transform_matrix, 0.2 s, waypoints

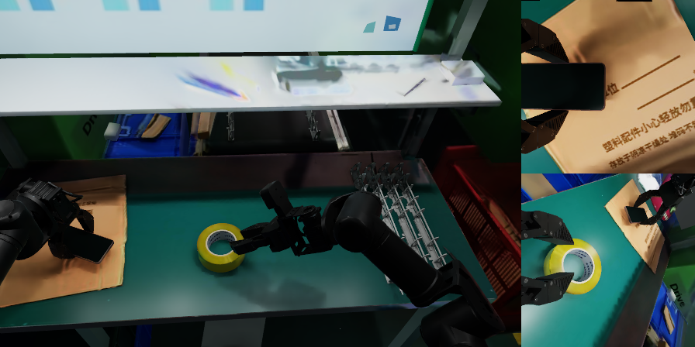R 516 29 116, 30 68 -67, 81 -55 -20, 46. L 554 475 45, 6 -2 -100, 94 -35 6, 76. Camera -16 10 911, 70 -4 -72, -2 -100 3
right matrix: 0.505 0.811 0.296 0.516 0.486 -0.550 0.679 0.029 0.713 -0.198 -0.672 0.116; gripper: 0.046
left matrix: 0.349 0.935 0.060 0.554 0.937 -0.349 -0.017 0.475 0.005 0.062 -0.998 0.045; gripper: 0.076

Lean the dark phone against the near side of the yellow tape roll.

right matrix: 0.499 0.820 0.282 0.510 0.476 -0.531 0.701 0.027 0.724 -0.215 -0.655 0.121; gripper: 0.045
left matrix: 0.359 0.924 0.134 0.545 0.933 -0.356 -0.045 0.446 0.006 0.142 -0.990 0.061; gripper: 0.055
